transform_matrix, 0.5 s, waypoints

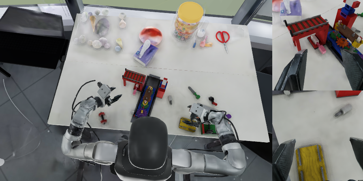R 233 -211 93, 27 63 -73, 93 -37 3, 77. L 293 147 158, 65 -65 -39, -70 -71 3, 45. Camera -41 37 993, 39 2 -92, 9 -100 2
right matrix: 0.244 0.930 0.273 0.233 0.685 -0.365 0.630 -0.211 0.686 0.034 -0.727 0.093; gripper: 0.077
left matrix: 0.300 -0.698 0.650 0.293 -0.250 -0.715 -0.653 0.147 0.921 0.034 -0.389 0.158; gripper: 0.045

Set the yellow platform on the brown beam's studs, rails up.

right matrix: 0.197 0.972 0.131 0.205 0.818 -0.237 0.525 -0.229 0.541 0.003 -0.841 0.064
left matrix: 0.255 -0.736 0.627 0.297 -0.275 -0.677 -0.682 0.177 0.927 0.002 -0.375 0.158; gripper: 0.046
